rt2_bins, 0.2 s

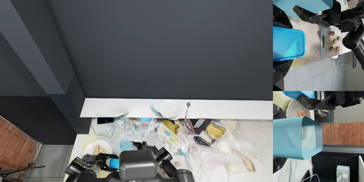R 331 73 104, 16 96 -24, 99 -16 1, 59. L 201 123 127, -1 -84 -54, -100 2 -1, 69. Camera -53 10 1303, 65 -2 -76, 0 -100 3

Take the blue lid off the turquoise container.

0 128 128 128 128 128 128 211 123 131 89 127 127 130 186
